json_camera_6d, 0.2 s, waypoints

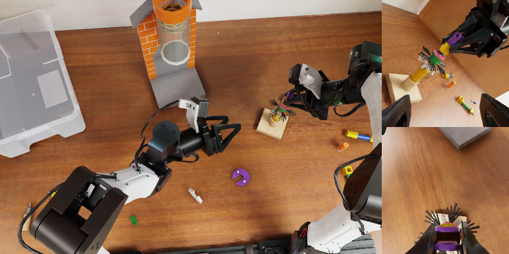R 248 -70 801, -68 7 73, 28 -90 34, 20. L 96 -7 776, 90 -37 24, 36 31 -88, 58. Camera 893, 0 -37 -93
{"right": {"position": [0.248, -0.070, 0.801], "rotation": [-0.680, -0.436, -0.589, 0.276, -0.897, 0.345], "gripper": 0.020}, "left": {"position": [0.096, -0.007, 0.776], "rotation": [-0.253, -0.875, -0.413, 0.360, 0.311, -0.880], "gripper": 0.058}}

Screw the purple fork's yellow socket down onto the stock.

{"right": {"position": [0.247, -0.068, 0.805], "rotation": [-0.675, -0.443, -0.591, 0.281, -0.894, 0.349], "gripper": 0.008}, "left": {"position": [0.096, -0.008, 0.776], "rotation": [-0.254, -0.875, -0.412, 0.360, 0.310, -0.880], "gripper": 0.058}}
